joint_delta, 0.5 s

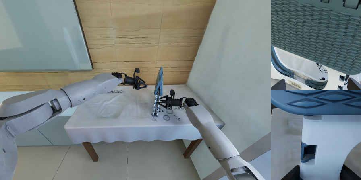R joints -28 -27 15 80 -24 -15 66, 693 -133 141, 28 95 -13, 96 -29 0, 43. L joints 86 36 -92 -70 77 9 49, 744 -17 267, 10 -95 -30, -99 -12 6, 66. Torso joints -448. Base. Camera 151 60 606, 83 -1 -55, -1 -100 0

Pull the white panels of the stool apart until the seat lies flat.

R501499499504500498499457 L395411526659466330732501 B500500500
